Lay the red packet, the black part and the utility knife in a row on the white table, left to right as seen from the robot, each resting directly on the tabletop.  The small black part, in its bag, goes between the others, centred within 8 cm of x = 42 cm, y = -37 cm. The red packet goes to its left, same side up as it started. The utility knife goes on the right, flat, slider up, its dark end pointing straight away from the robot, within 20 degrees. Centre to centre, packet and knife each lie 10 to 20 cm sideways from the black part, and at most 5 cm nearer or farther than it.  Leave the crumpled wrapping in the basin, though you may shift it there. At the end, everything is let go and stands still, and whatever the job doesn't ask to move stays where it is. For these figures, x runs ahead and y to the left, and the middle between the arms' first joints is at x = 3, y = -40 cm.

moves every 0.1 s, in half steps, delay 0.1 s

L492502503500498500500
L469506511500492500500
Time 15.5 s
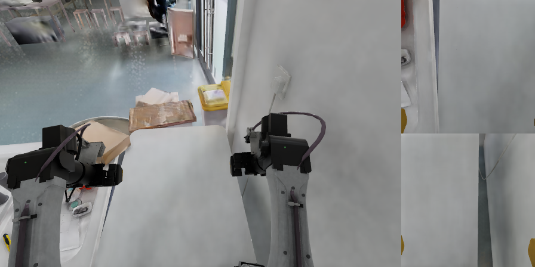C545 R540628339496588547600501506094 L421631331497590544600500508094

L434512520500482500500
L395520528502474500500
L361524528502466500500
L332528516504462501500
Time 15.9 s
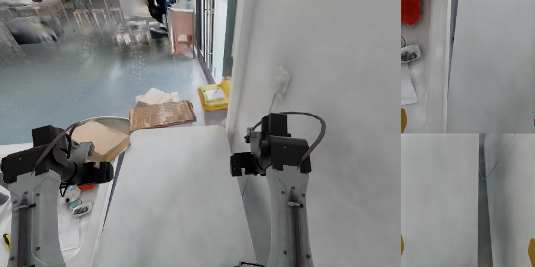C545 R540628339496588547600501506094 L409635333491591541598500521094

L308530499506458501500
L290530474509456503500
L281532447509456505500
L283536420509458507500
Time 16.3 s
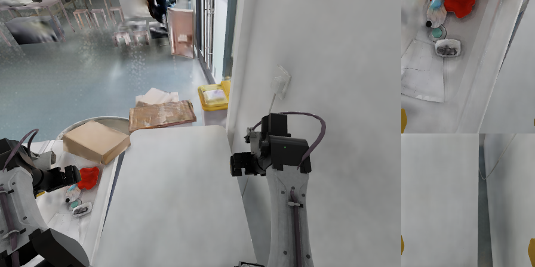C545 R540628339496588547600501506094 L375645330481592535588499548094

L296538396507460507500
L316538381507462507500
L339534377507466509500
L369524387507472509500
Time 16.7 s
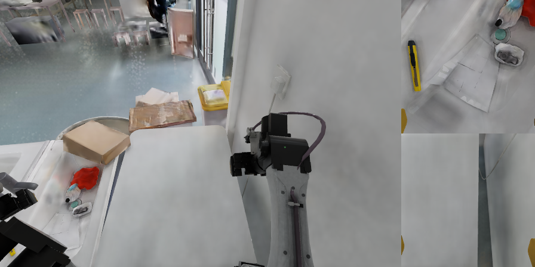C545 R540628339496588547600501506094 L342656309472592528570500571094

L403512408507480509500
L433498444507490509500
L460484480508498511500
L472476502508504511500
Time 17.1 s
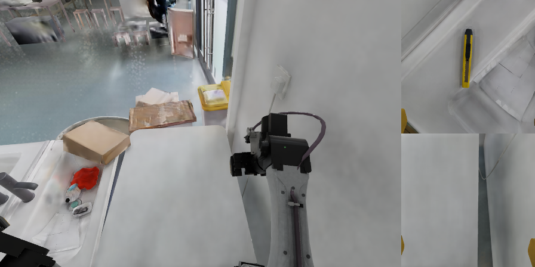C545 R540628339496588547600501506094 L328663293468592524560499580094

L479474509505504509500
L481476507505504509500
L481476507505502509500
L483478507505502507500
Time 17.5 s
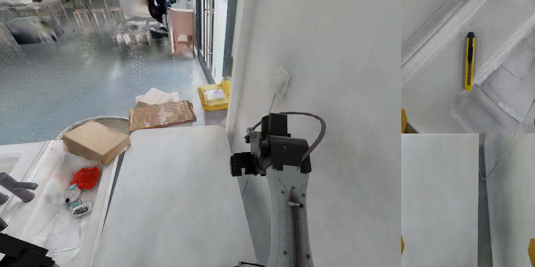C545 R540628339496588547600501506094 L328663293467591525560500580094

L484480504505502507500
L490488502
L494496499
hold
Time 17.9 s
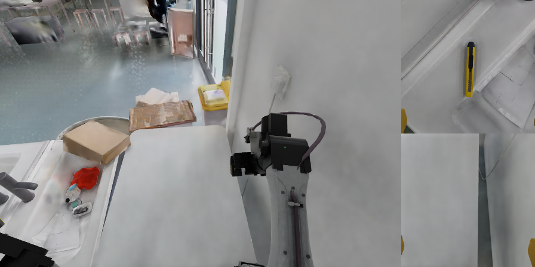C545 R540628339496588547600501506094 L326660294465589528561500579094

hold
hold
L495530505493500493495
L489560510488502486495
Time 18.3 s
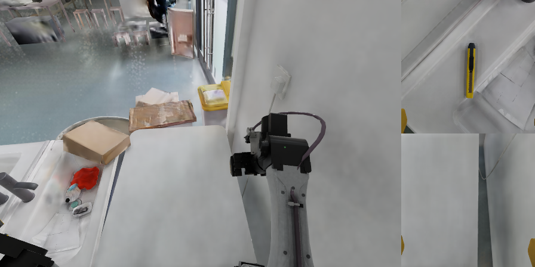C545 R540628339496588547600501506094 L325660294464589528561500579093

L491566509487502484490
L494576511483504482490
L493572517481506483490
L491576522479508483490
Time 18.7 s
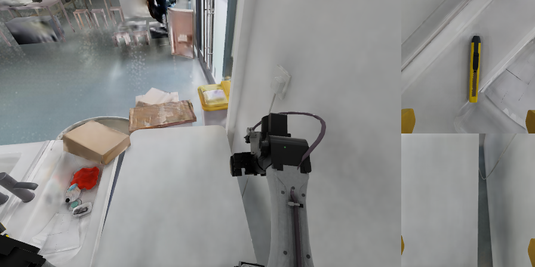C545 R540628339496588547600501506094 L322671294473593524561498579079

L497564517481506485490
L498566514482506487490
L494568515484504490490
L494570515484506490490
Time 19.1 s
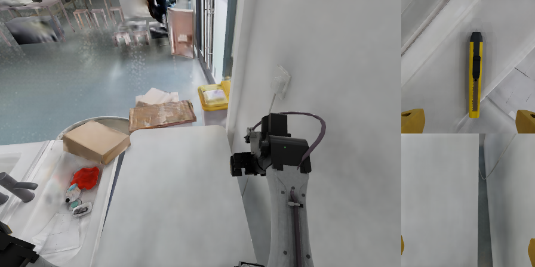C545 R540628339496588547600501506094 L320683296482597518563498578064

L498572514489504492490
L496568515491504497491
L502548512494502499495
L515542508493502495500
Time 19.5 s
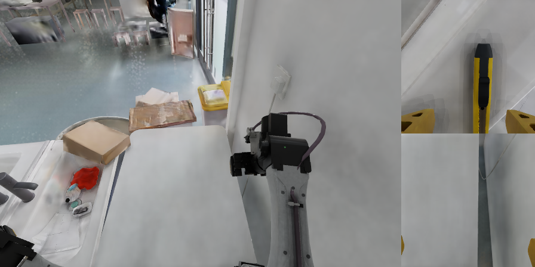C545 R540628339496588547600501506094 L317692298483597515564499577051

L525542504493502491500
L527544504493502491500
L527542504493502491500
L527538504493502491500
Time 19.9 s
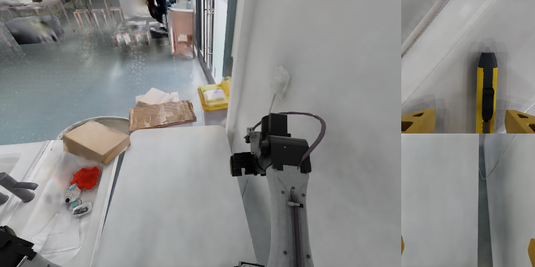C545 R540628339496588547600501506094 L316694298482597516564500577050

L527532504493502491495
L527532504493502491495
L527530504493502491490
L527530504493502491490
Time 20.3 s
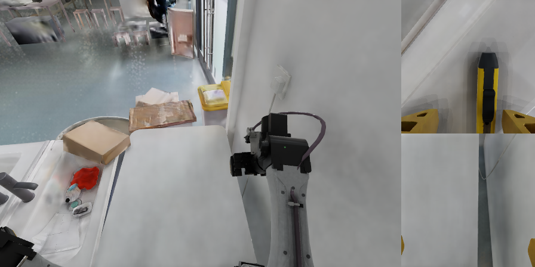C545 R540628339496588547600501506094 L316696298482597515564500577044

L521522503493502493490
L512512500495500497490
L510510500499500496490
L512510500499500496490
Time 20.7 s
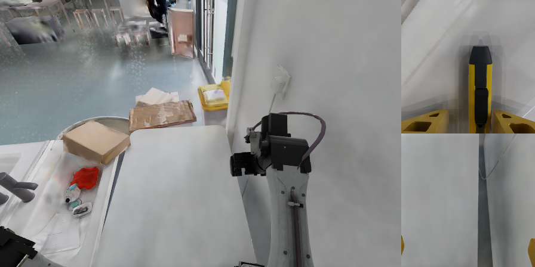C545 R540628339496588547600501506094 L318697298484598513565501576028

L512510498499500494490
L510510498499500494490
L510510498499500496490
L508510499499500496492
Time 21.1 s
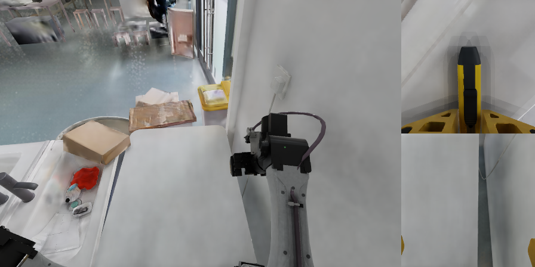C545 R540628339496588547600501506094 L318697299484598513565501576014

L510510498499500496493
L510510498499500496495
L510510498499500496495
L514484498502500498505
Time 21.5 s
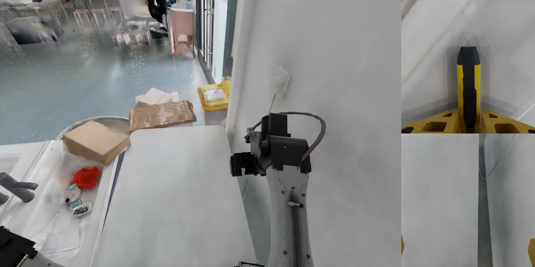C545 R540628339496588547600501506094 L318697299484598513565501576013

L517456495502502500500
L537422490507504503500
L547388487510504511500
L547356487513506518500
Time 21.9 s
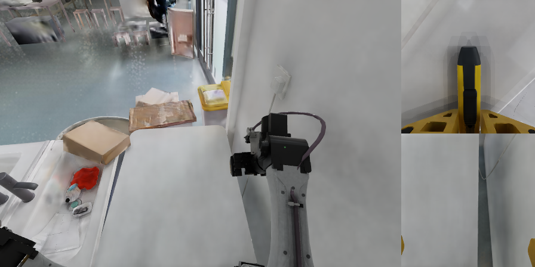C545 R540628339496588547600501506094 L324697297489599512565498576014

L537332488516506528500
L538330486518506528500
L544342483518506526500
L524386484515504520500
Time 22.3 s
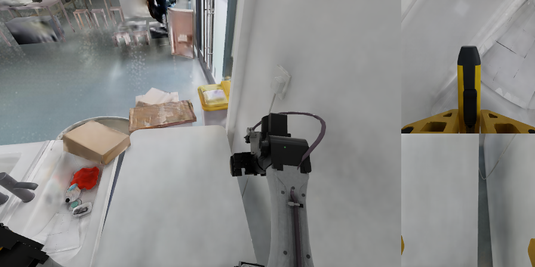C545 R540628339496588547600501506094 L334678296484597517568499573013

L506424489511502517500
L497452492508502511500
L497460492505500509500
L493458493506500511500
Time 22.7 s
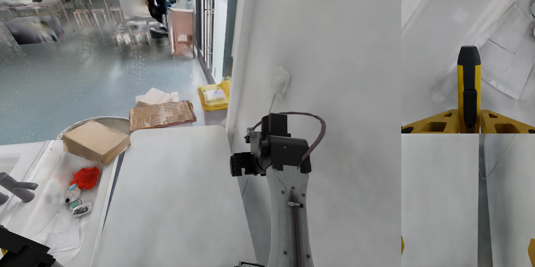C545 R540628339496588547600501506094 L336671295481596520569499572013

L491458493506500511500
L493460495506500511500
L494464499505500509500
L494474501503500508500
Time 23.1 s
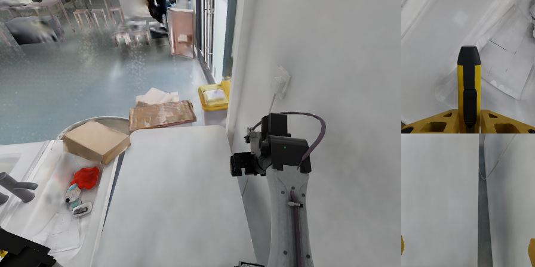C545 R540628339496588547600501506094 L336669294479595521569499572013

L494486501
L494492501
L494492501
L494492501
L494494501
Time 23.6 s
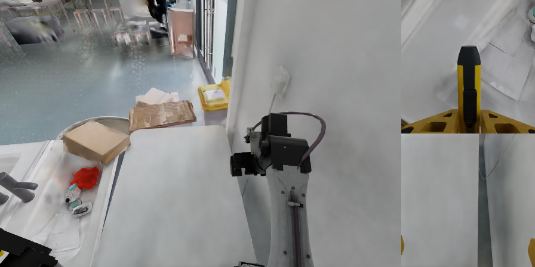C545 R540628339496588547600501506094 L336667294478595522569499572013

L496498501
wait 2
L501502504
L505504517500502498500
L510508541
L519512568499506496500
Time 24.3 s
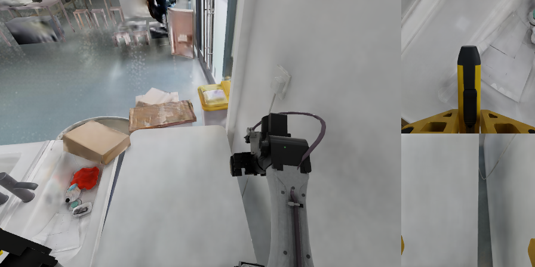C545 R540628339496588547600501506094 L336666295477595523569500572013

L531518598499510494500
L543524619497512492500
L553532631495512491500
L566542642494512489500
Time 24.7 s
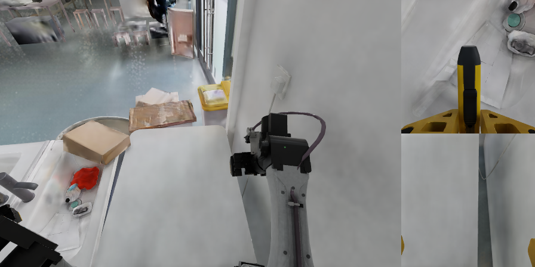C545 R540628339496588547600501506094 L341665310479594525575499566013

L584554649492512487500
L602560652490510487500
L621560655488510490500
L639560653488512490500
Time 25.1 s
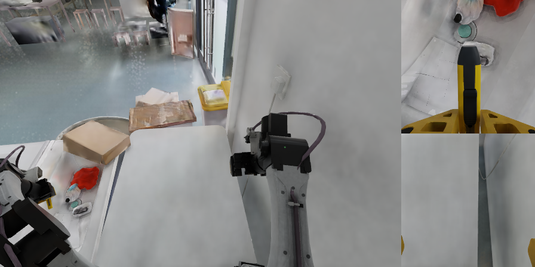C545 R540628339496588547600501506094 L357669336486595526583496556013

L656560646487512492500
L672562633487510494500
L689564621487510496500
L702564602486510498500
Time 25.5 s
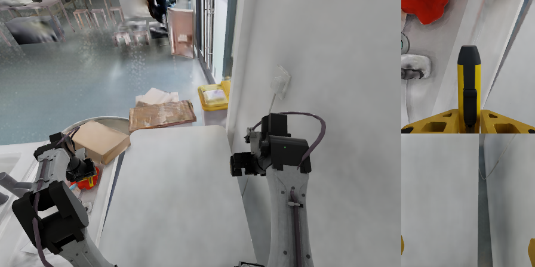C545 R540628339496588547600501506094 L386674361494597525590495544013

L711564583486510500500
L716564562486510502500
L717562541488510504500
L716562523491508505500
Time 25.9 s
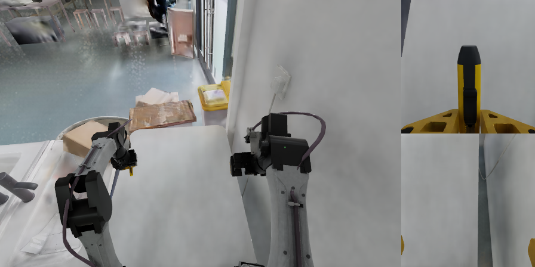C545 R540628339496588547600501506094 L419678374498598522594495532013

L709562504491508507500
L698562488491506507500
L684560474493506509500
L666558464495504509500
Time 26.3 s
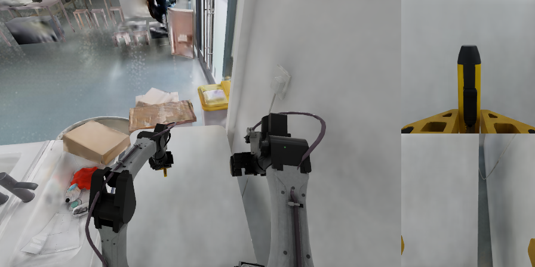C545 R540628339496588547600501506094 L461684375500598520598496519013

L649554457495504509500
L628552454498502510500
L608550455498502510500
L585548461498500510500
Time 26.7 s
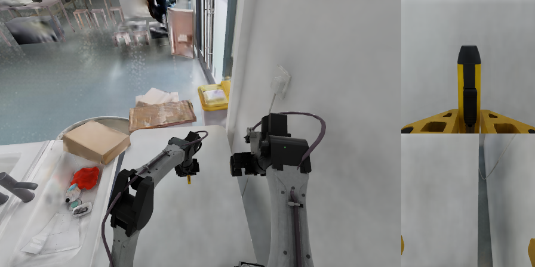C545 R540628339496588547600501506094 L488687368501598519599496512013

L562546468498500510500
L535542480498498510500
L515538490498496510500
L504536497500496510500
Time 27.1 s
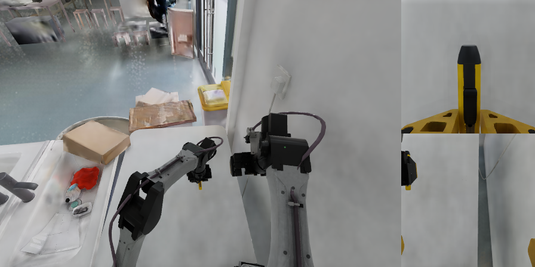C545 R540628339496588547600501506094 L498689363501598519599497509013

L500536498498496510500
L499536496498498510500
L501538496497500509500
L501538494498500510500
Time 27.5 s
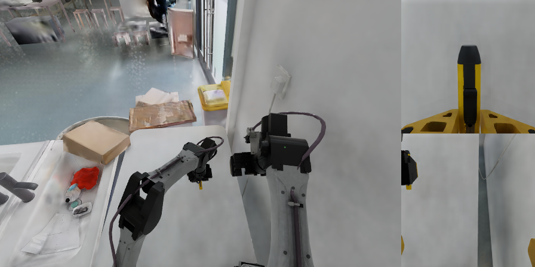C545 R540628339496588547600501506094 L498689364501598520599497511013

L501534494497500509500
L499522492497500507500
L497512496
L495506497
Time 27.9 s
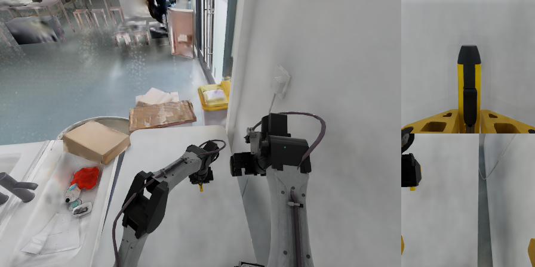C545 R540628339496588547600501506094 L499692363497598519599501511013

L497506496
L497506496
L497506494
L497506494
L497506496
L497504496
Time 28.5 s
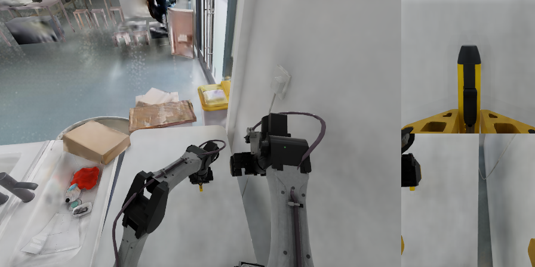C545 R540628339496588547600501506094 L498693363497598520599501511013

hold
hold
hold
L508524511
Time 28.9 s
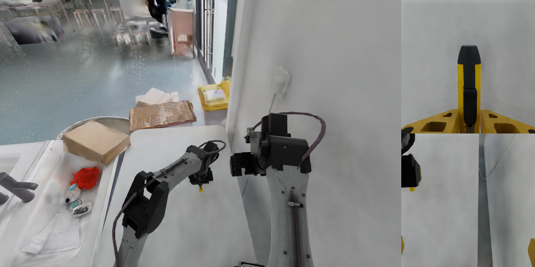C545 R540628339496588547600501506094 L498693363497598519599501511013

L517550522
L520564527
L523556529
L525522529505500495500
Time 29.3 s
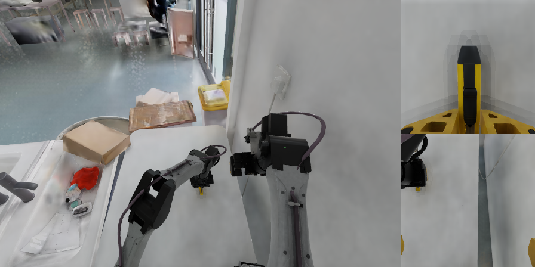C545 R540628339496588547600501506094 L499704364494599516599504511014

L522498527509500493500
L515502516505500495500
L512506512
L509508509
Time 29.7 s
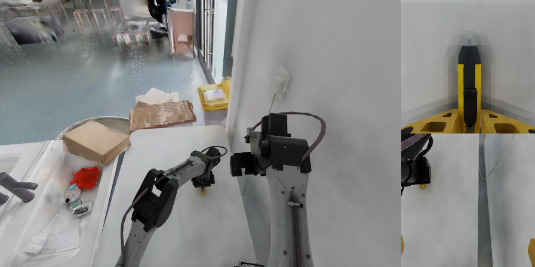C545 R540628339496588547600501506094 L501706366496598518599502511014

L509510507
L507508505500500498530
L507510505500500500530
L507510503498500500517
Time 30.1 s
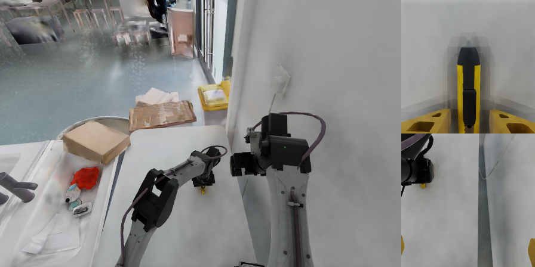C545 R540628339496588547600501506094 L501706367496598520599502511035

L506510501
L508510501
L508510501
L506476497508500499500
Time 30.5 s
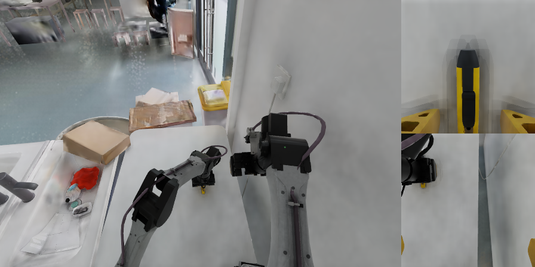C545 R540628339496588547600501506094 L501706368496598520599502511043

L503440495516500502500
L492400475529500504534
L484358460539500502534
L479322457551500500516
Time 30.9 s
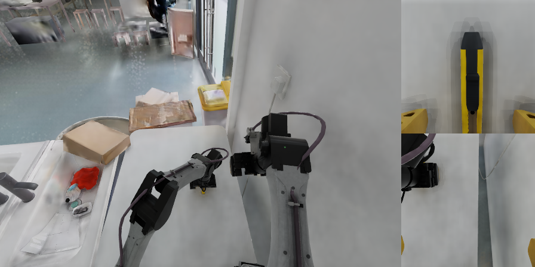C545 R540628339496588547600501506094 L500703364493597524599504510069

L487352482542498498500
L478364475540496500500
L477418483527496502500
L480444487516496502500
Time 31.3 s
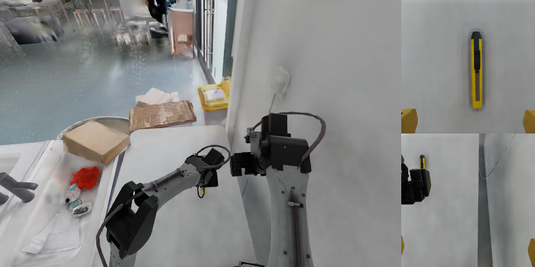C545 R540628339496588547600501506094 L499684358494591542600502509077

L490454502514496498500
L492462503510496496500
L494462503510498496500
L496460503510498496500
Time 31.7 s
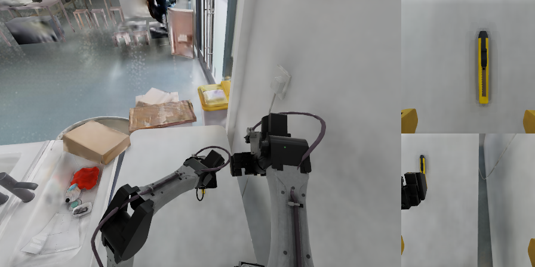C545 R540628339496588547600501506094 L498682357492589544599503510077

L496464503510498496500
L496476501506498497500
L498490498
hold
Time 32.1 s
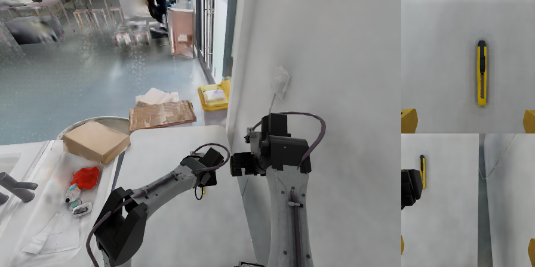C545 R540628339496588547600501506094 L497677358494587548599501511077

L500504498
L500504498
L500504498
L500504498
L500504498
L500504498
L500504498
L500504498
hold
L496504503
L483504511498502502500
L461508524494502503500
L437510536492502503500
L407516551488500504500
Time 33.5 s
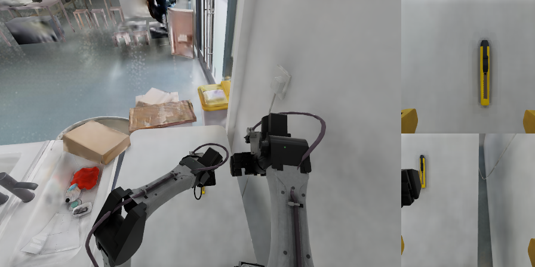C545 R540628339496588547600501506094 L495677359493588547599502511077

L387520556486502504500
L371522556484506504500
L356526553482510503500
L341532547480512501500
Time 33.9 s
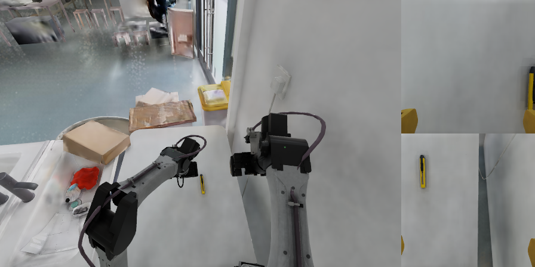C545 R540628339496588547600501506094 L474678368489590542599505516077

L328536539480514499500
L318538526481516495500
L312540513483518493500
L307538497487520492500
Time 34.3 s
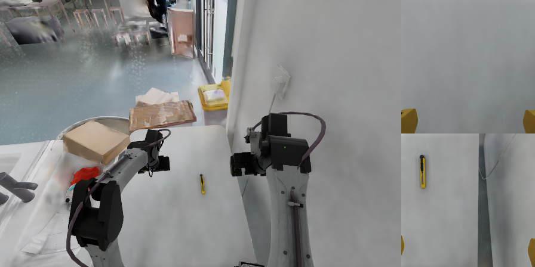C545 R540628339496588547600501506094 L443681373489593535598506518077

L307538483490522489500
L309536467494522489500
L314534452498524488500
L323530440504524489500
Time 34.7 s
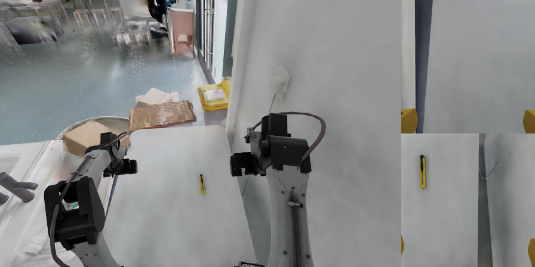C545 R540628339496588547600501506094 L407683369491595531598503517077

L333528431508524489500
L346526421511522490500
L362524416513522494500
L376520416516520496500
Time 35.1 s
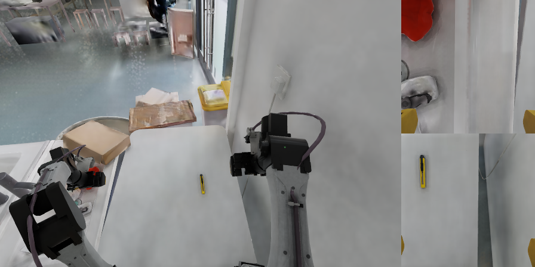C545 R540628339496588547600501506094 L376685354495594533599500516077

L392516417518520497500
L407516423518518499500
L425514433518516499500
L441514444516516500500
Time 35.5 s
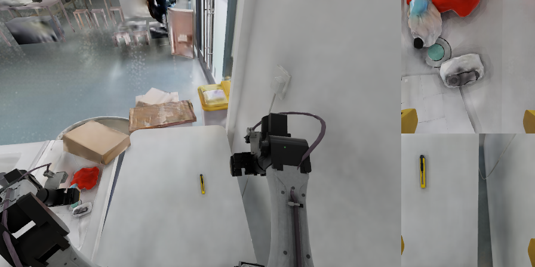C545 R540628339496588547600501506094 L357686338495592538599500514077

L457514460514514500500
L472514478512512498500
L487512494510510498500
L492512503510508496500
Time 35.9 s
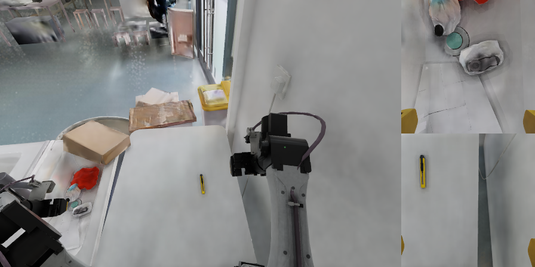C545 R540628339496588547600501506094 L350686330495591542599501510077

L495512505508506497500
L495512505507504495500
L492514503507502495500
L492512503507502495500
